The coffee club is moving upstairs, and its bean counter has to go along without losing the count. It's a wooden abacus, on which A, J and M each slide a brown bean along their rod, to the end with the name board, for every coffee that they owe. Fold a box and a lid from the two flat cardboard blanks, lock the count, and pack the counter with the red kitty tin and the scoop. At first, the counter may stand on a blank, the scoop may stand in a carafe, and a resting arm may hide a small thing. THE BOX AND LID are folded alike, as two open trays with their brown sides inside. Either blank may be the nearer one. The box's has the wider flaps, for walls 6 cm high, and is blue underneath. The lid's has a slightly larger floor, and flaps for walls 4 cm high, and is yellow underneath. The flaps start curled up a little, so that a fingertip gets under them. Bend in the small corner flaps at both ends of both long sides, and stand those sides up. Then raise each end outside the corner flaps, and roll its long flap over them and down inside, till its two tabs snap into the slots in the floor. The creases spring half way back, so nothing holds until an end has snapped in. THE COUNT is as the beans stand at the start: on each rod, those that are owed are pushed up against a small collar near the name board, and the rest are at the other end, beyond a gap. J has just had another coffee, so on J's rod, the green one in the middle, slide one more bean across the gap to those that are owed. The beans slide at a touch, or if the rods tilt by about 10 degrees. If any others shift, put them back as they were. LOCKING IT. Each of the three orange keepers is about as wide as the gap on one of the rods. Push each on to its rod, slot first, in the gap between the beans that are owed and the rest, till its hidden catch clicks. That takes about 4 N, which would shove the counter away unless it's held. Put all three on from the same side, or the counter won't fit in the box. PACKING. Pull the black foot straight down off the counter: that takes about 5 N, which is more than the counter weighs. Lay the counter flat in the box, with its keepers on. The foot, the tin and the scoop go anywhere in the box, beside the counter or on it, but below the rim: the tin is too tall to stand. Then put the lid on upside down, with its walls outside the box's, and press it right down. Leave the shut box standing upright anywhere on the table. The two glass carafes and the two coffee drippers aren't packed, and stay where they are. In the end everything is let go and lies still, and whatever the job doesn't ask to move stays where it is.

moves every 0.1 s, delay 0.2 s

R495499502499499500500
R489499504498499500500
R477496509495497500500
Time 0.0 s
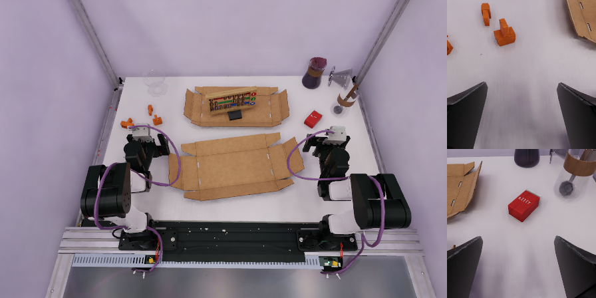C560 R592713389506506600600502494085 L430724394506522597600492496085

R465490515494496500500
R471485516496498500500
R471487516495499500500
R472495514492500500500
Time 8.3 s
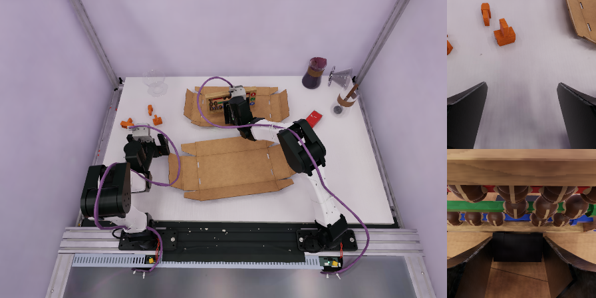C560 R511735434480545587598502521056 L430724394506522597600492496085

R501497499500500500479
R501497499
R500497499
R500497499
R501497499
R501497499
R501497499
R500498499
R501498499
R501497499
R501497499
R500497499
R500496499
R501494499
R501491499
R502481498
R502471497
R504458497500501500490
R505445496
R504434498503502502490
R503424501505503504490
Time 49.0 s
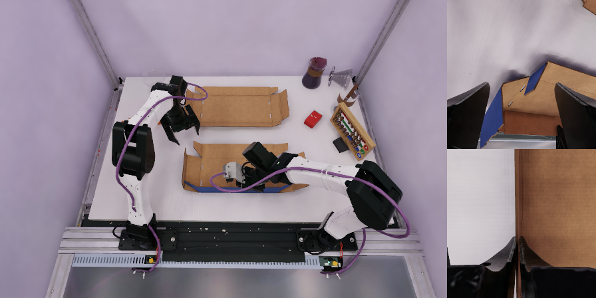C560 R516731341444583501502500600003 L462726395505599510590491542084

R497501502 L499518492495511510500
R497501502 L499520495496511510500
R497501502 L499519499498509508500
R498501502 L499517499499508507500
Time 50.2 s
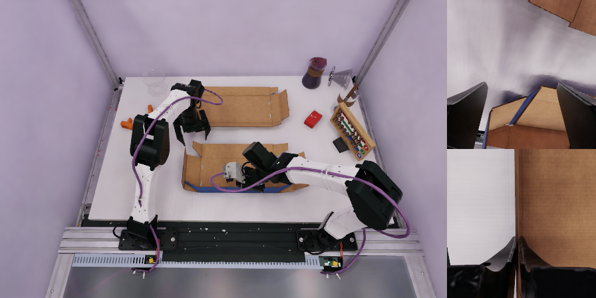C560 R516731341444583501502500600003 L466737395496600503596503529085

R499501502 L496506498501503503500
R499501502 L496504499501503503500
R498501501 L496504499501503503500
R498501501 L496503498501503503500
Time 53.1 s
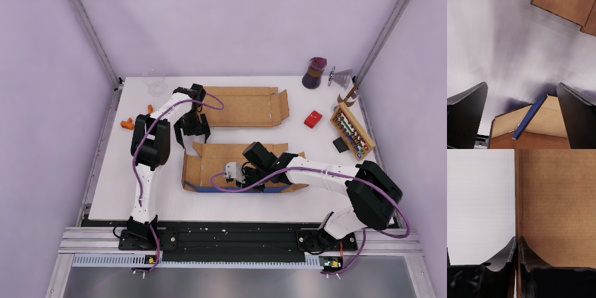C560 R516731341444583501502500600003 L466740394493600504597506525085

R498501501 L500495479500500498500
R498501501 L498495476
R498501502 L499494474500500497500
R498501503 L501497471498500497500
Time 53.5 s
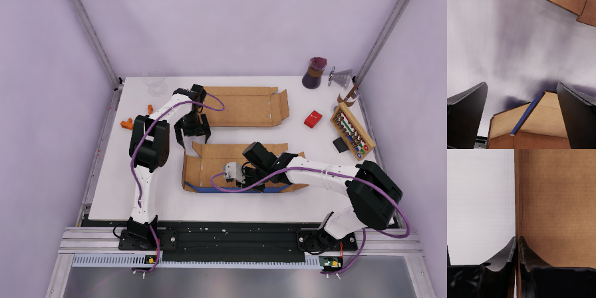C560 R516731341444583500501501600003 L466738393493599507597505525085

R498501504 L502498468496500496500
R498501505 L503499465495500496500
R498501505 L504500461493501498500
R498501506502502500498 L504500458491501499500
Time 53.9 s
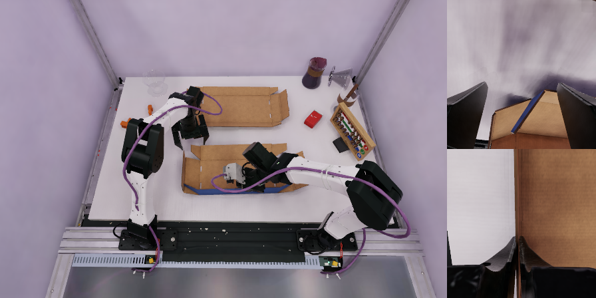C560 R516731340444583498499501600003 L464736390495599514597501526085

R498501507503502500498 L505501457489501500500
R498501507503503500498 L505504456487501501500
R498501507503503500498 L504507455486501501500
R498501507503503500498 L503508455485502501500
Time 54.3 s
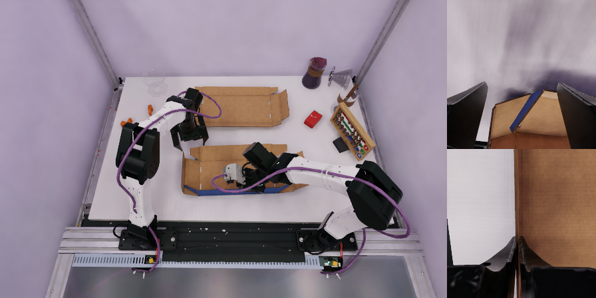C560 R516731340444583497498502600003 L465734388495598519596500526085

R498501508503503500498 L501508454485501502500
R498501508503503500498 L500508453484502502500
R498501508503503500498 L499509455484501502500
R498501508503503500498 L497509458485501502500
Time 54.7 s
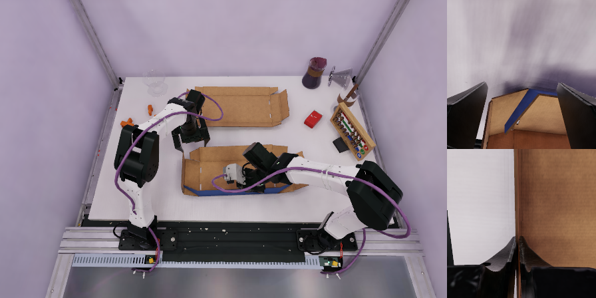C560 R516731339444583497498502600003 L466733385495598519597500526085

R498501508503503500498 L497509463485501502500
R498501508503503500498 L496508467487501502500
R498501508503503500498 L497507472488501501500
R498501508503503500498 L498507475490500500500
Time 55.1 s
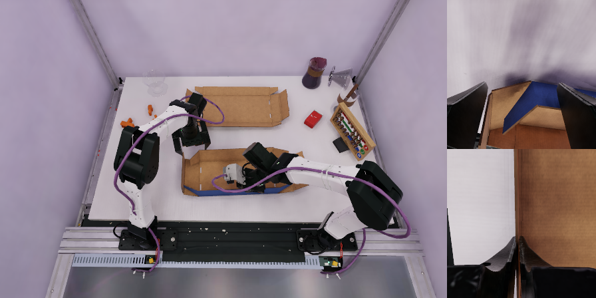C560 R516731339444583497498502600003 L466733381493599514597503525085

R498501508503503500498 L498506478491500500500
R498501508503503500498 L498506478491500500500
R498501508503503500498 L498505480491500500500
R498501508503503500498 L499505480491500500500
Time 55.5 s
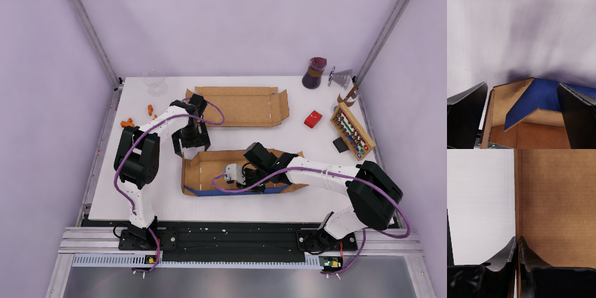C560 R516731339444583497498502600003 L466734379493599513597504525085

R498501508503503500498 L499505480492500500500
R498501508503503500498 L499505481492500500500
R498501508503503500498 L499505481492500500500
R498501508503503500498 L499505481492500499500
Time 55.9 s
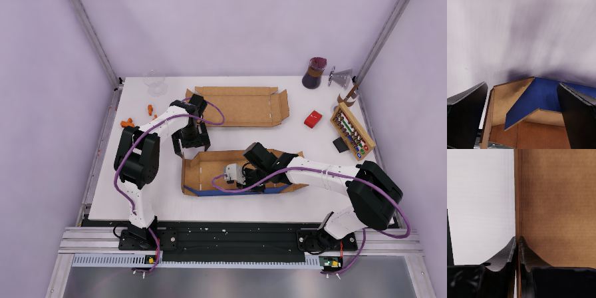C560 R516731339444583497498502600003 L466734379493599512597504525085

R498501508503503500498 L499505481492500499500
R498501508503503500498 L499505481492500499500
R498501508503503500498 L499505481492500500500
R498501508503503500498 L499505481492500500500
R498501508503503500498 L499504483493500500500
R498501508503503500498 L499504485494500500500
R498501508503503500498 L499504486494500500500
